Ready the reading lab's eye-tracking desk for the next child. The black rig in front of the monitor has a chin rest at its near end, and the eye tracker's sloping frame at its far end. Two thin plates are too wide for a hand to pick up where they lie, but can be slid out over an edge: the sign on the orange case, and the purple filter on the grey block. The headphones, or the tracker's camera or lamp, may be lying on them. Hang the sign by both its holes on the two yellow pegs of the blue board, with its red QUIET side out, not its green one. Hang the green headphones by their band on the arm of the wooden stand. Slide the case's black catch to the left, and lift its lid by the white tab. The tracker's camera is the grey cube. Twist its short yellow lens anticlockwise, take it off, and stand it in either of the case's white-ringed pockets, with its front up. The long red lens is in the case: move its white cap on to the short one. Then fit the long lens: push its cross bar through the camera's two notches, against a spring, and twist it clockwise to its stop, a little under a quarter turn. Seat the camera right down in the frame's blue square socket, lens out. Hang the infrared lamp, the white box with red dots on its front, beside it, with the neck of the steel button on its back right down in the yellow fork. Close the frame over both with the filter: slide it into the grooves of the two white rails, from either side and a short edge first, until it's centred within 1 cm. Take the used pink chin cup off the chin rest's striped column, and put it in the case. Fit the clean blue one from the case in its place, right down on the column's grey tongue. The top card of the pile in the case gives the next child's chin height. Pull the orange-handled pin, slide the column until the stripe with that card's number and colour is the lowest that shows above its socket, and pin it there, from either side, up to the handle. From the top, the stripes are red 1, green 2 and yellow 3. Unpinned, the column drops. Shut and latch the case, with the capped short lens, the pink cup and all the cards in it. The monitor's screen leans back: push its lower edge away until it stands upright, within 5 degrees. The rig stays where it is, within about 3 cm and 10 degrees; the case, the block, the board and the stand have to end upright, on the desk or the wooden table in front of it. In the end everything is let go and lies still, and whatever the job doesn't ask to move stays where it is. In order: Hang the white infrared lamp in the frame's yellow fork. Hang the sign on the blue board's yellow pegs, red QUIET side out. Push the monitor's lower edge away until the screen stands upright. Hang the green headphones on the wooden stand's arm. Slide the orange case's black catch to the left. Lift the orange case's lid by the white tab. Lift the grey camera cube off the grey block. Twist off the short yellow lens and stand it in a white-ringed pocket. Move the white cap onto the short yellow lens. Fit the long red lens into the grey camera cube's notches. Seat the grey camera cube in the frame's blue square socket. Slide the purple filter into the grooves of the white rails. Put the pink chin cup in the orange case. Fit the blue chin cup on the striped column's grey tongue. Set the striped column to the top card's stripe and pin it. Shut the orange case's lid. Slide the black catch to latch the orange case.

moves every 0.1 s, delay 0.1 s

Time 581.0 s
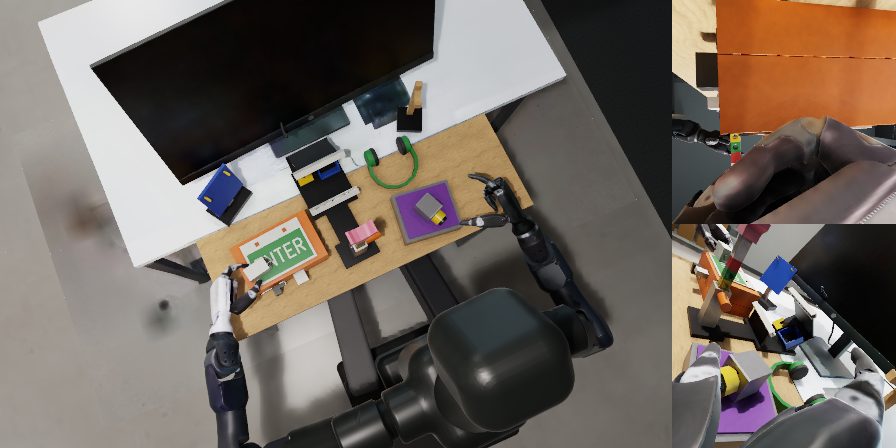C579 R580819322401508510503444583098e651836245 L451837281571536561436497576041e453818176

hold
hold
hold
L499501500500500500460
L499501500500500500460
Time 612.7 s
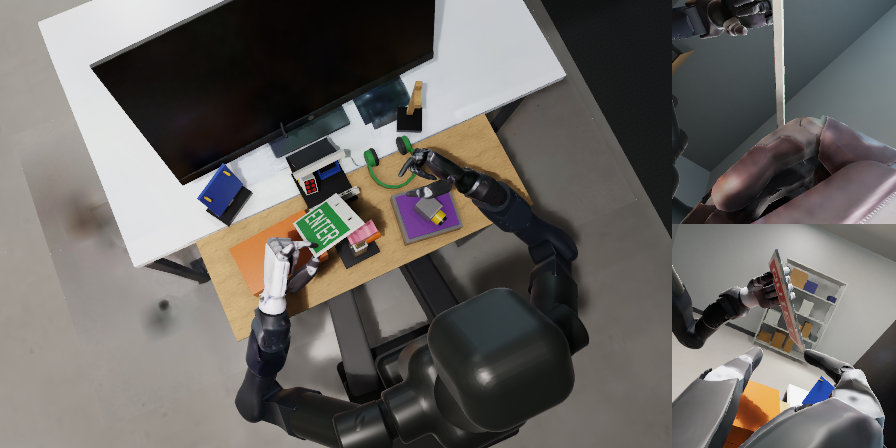C579 R540778321415484450459460582034e632829294 L494759287587478544452438563003e459830212

L514476509500515490500
L515477508500515490500
L518485511500516489500e502493527
L521492513500516488500e506496525
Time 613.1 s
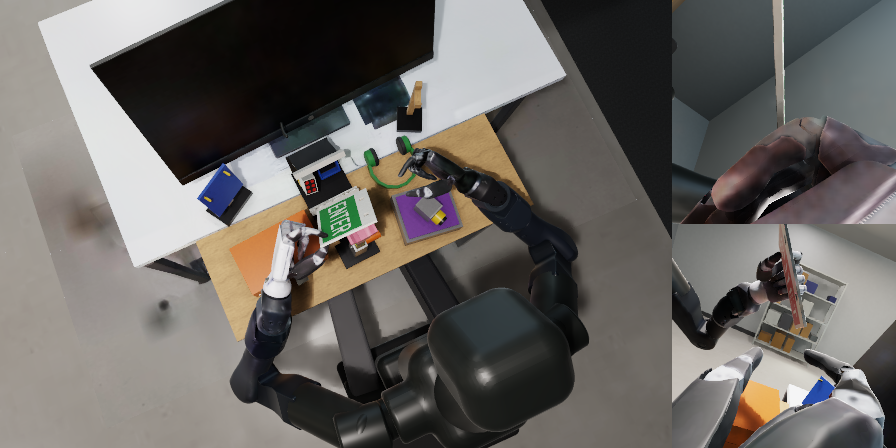C579 R540778321415484450459460582034e632829294 L499751290590465526458446573003e458826222

L524505515499514489500
L524512514500512491500
L522514513500510492500
L514509508500506495500
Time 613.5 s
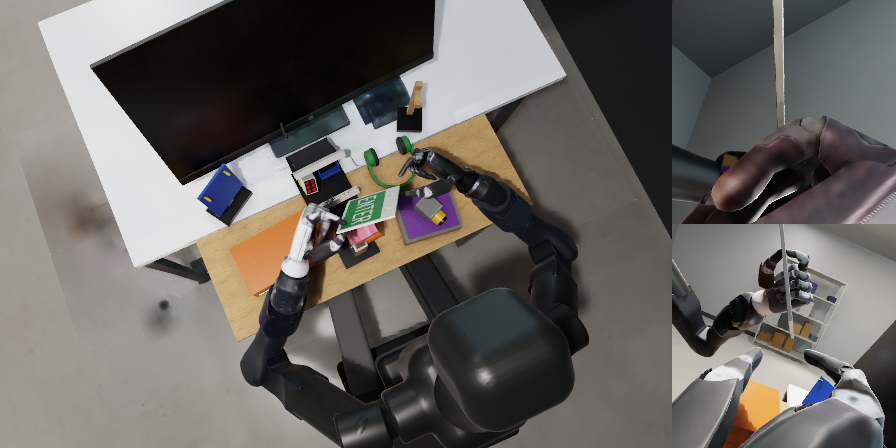C579 R540778321415484450459460582034e632829294 L508753296588453510466452581003e463828230

L511507506500504496500e509505505
L510506505501503497500e508504504
L509506505500503498500
L508505505500503498500
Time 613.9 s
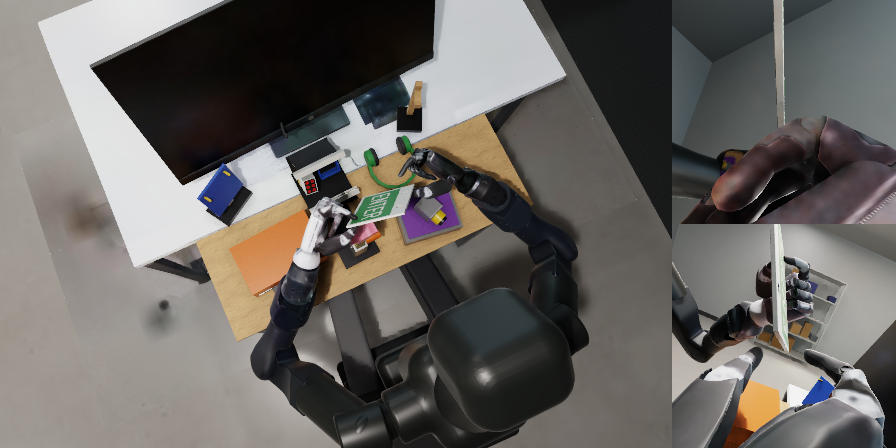C579 R540778321415484450459460582034e632829294 L513757299586449505468455583003e468831232

L507504503501502498500
L506503502501502498500
L506503502
L506503502500502498500
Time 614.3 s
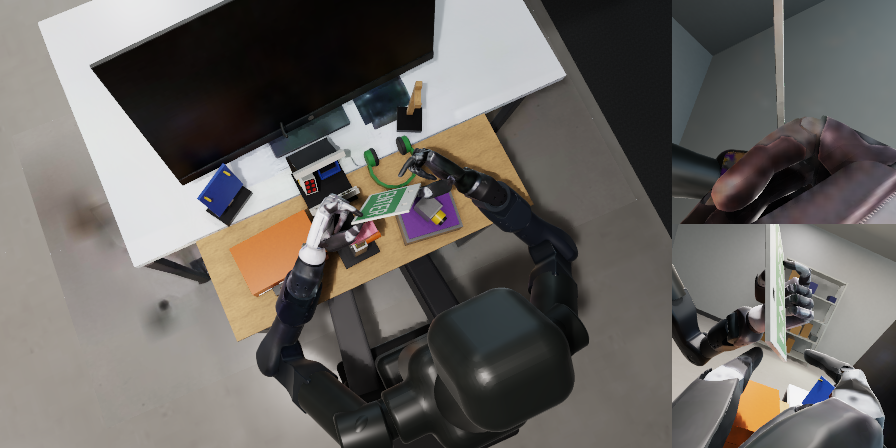C579 R540778321415484450459460582034e632829294 L515758301585447503469455584003e471832234

L506503502
L503501500
hold
hold
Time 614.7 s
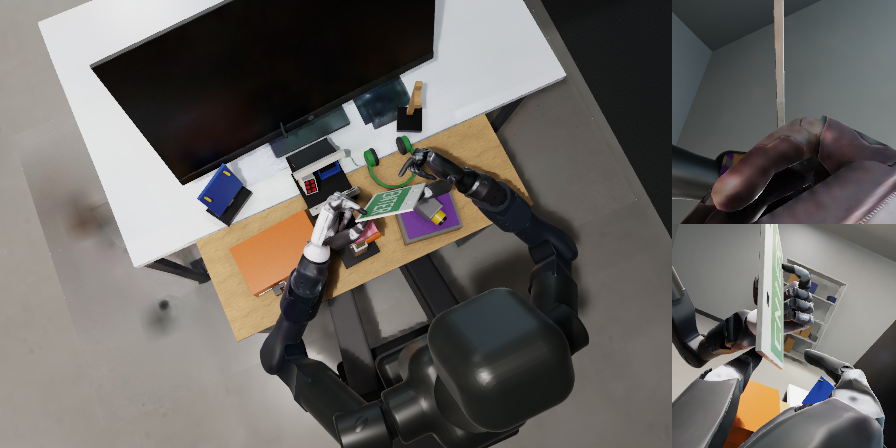C579 R540778321415484450459460582034e632829294 L517760302584446502470456585003e473833235

hold
L499500499500497498500
L497500500498494496500
L502501502497494495500
L507502504498495496500
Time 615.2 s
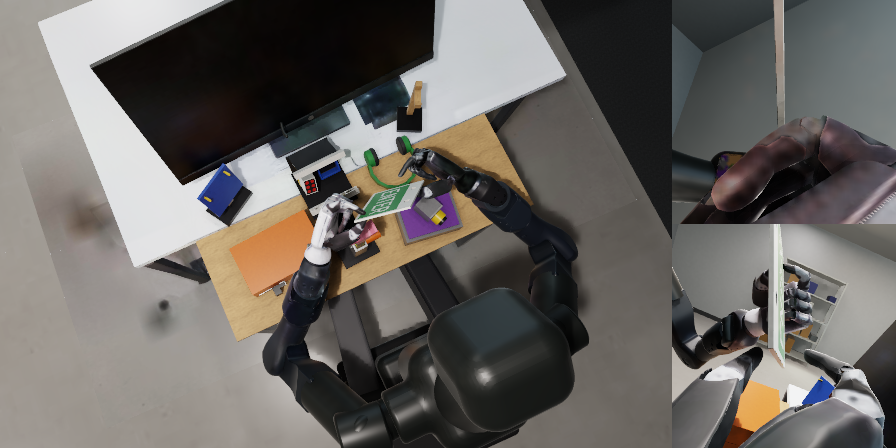C579 R540778321415484450459460582034e632829294 L516760302582443507464458583003e474834234

L506502502499498498500
L506502502
L506501503
L507501505
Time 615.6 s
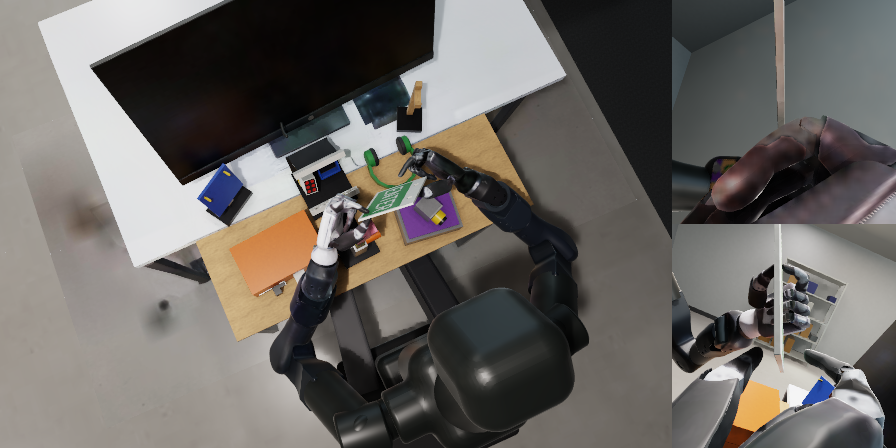C579 R540778321415484450459460582034e632829294 L518760303580441510461460583003e478836235

L508502505
L508501505
L506501504
L503500503
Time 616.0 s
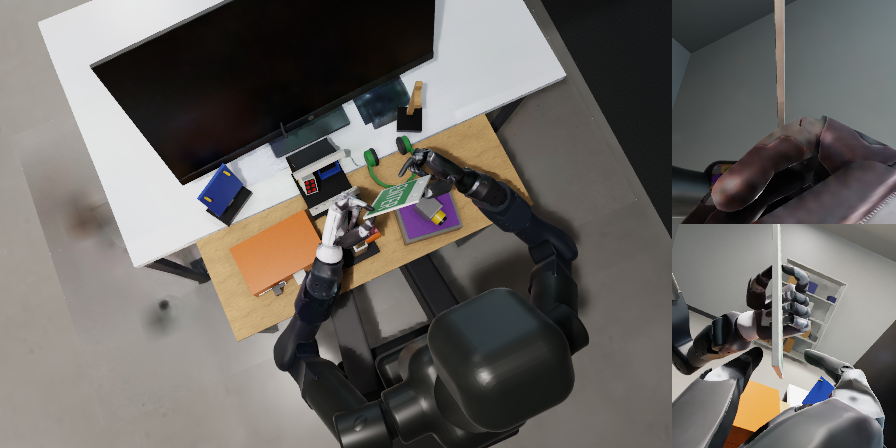C579 R540778321415484450459460582034e632829294 L521761304580441510461460583003e480836236

hold
hold
hold
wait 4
R499500500500500500466
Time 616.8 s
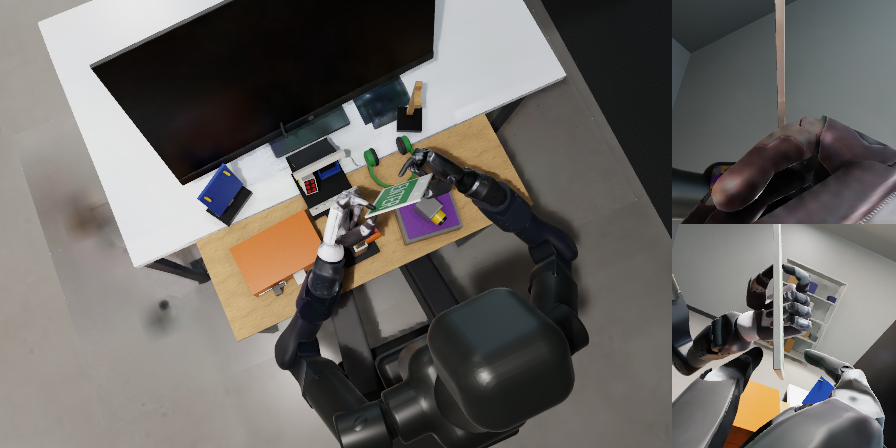C579 R540778321415484450459460582034e632829294 L521761304580441510460460583003e480836236

R500500500500500500466
hold
hold
hold
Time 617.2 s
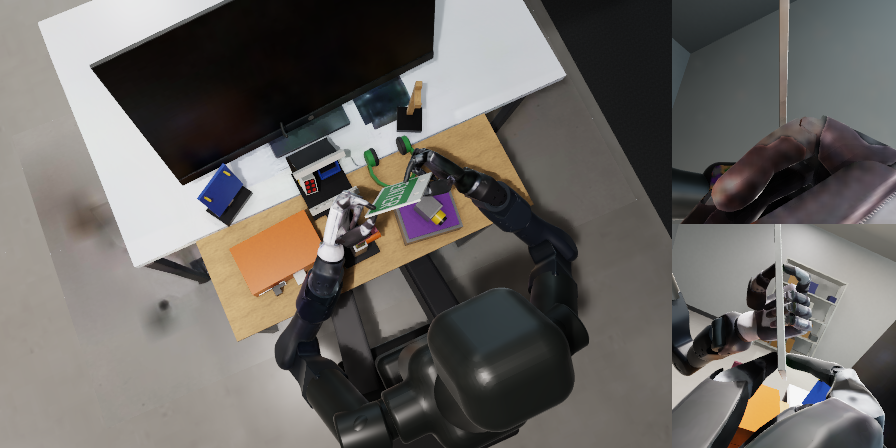C579 R540778321415484450459460582004e632829294 L521761305580441510460460583003e480836236

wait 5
L500500499500500500534
L500500499500500500534
L500500499500500500517
L500500499500500500505
hold
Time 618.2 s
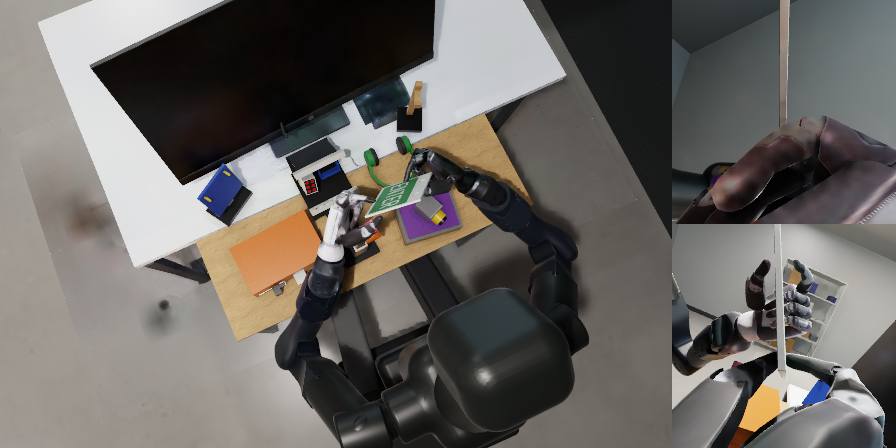C579 R540778321415484450459460582004e632829294 L521761305580441510460460583027e480836236

hold
L496503500
L493505499
R513506504503504499500 L488509498
R526512508505508498500 L483512498500500501500
R534516511506510497500 L480514499
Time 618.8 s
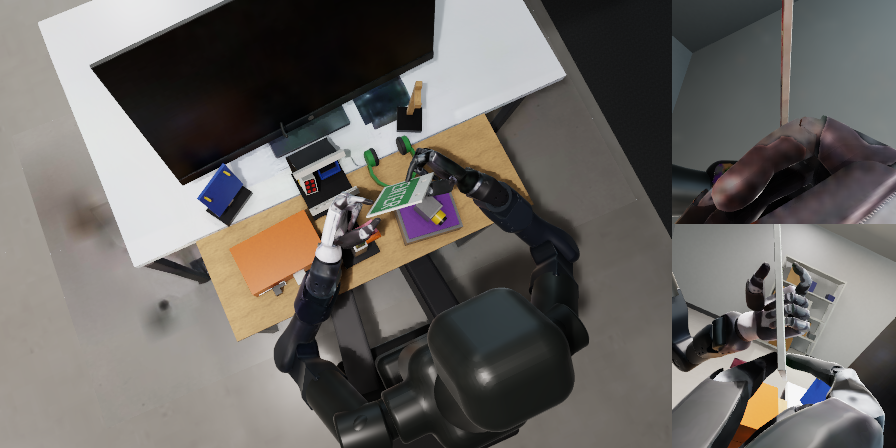C579 R542779321414485452462458582004e634829292 L520763304581442509461460583028e479837234

R526513508504507497500 L485511499500499501500
R525514509504506497500 L492509500500498505500
R529515511506508496500 L497508501500498509500
R534517515506510495500 L498507502500497511500
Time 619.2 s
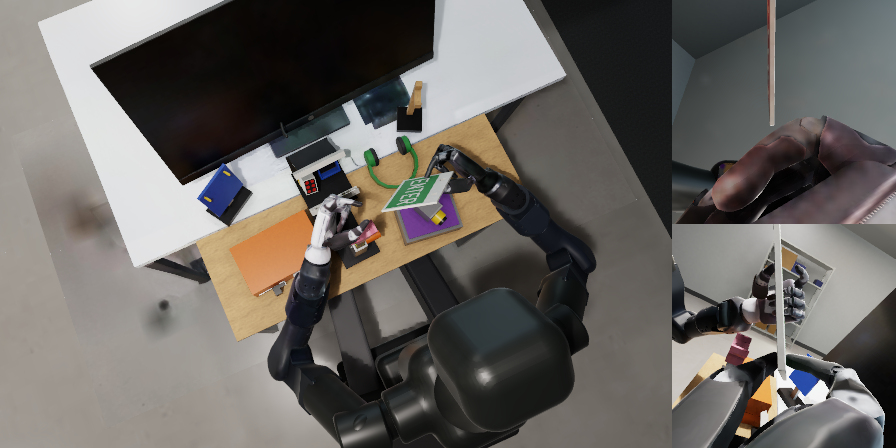C579 R553784325409491460469452582004e643828287 L515767304583446511462459583028e476837231

R525514511504507496500 L498505502500498508500
R521515515504506494500 L500505502501498509500
R520517521505507491500e507498495 L501507504501497511500
R522516524506509491500e505499496 L501508504500497512500
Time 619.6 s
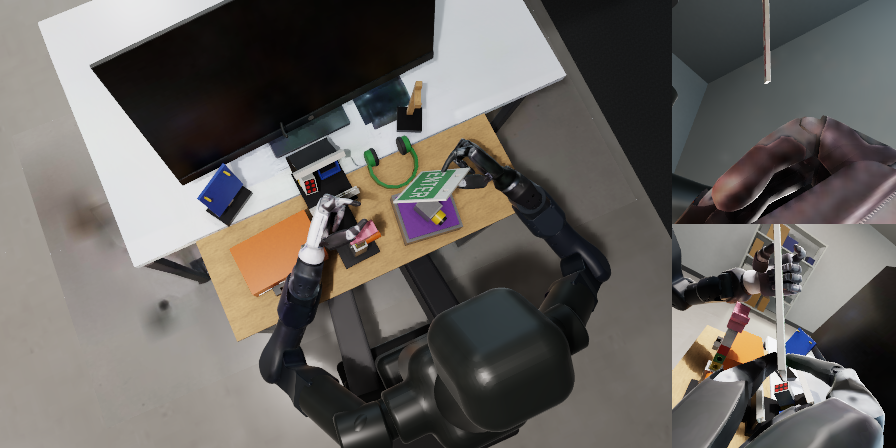C579 R562790330405500469473449582004e649826282 L514769305589456515464453581028e471834230

R504516521507511491500 L502510506500496514500
R485518517508512489500 L504512510499496517500
R471512508507510491500 L506514514498496517500
R464505499506507495500 L507512515499495516500
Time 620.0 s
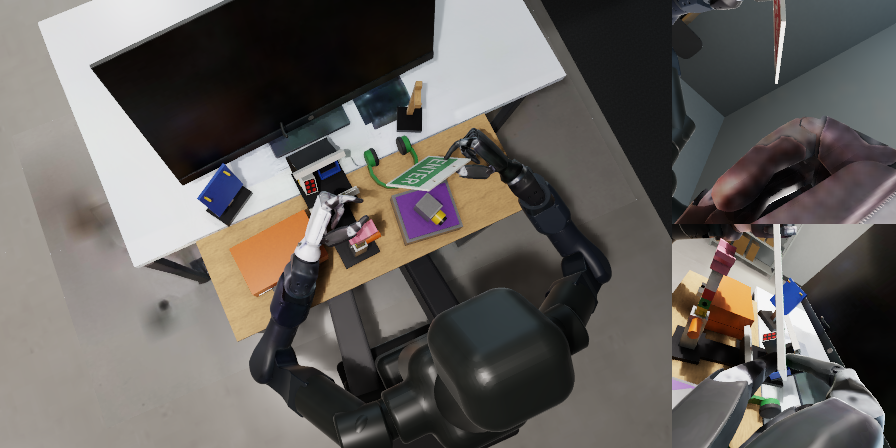C579 R563798339403520487478444580004e649827282 L516774308595475520469447579028e466831230

R471500496504503499500 L506508510499497511500
R485497496 L508508511499498510500
R495497499 L509511514499497512500
R498498500 L509511514499497511500
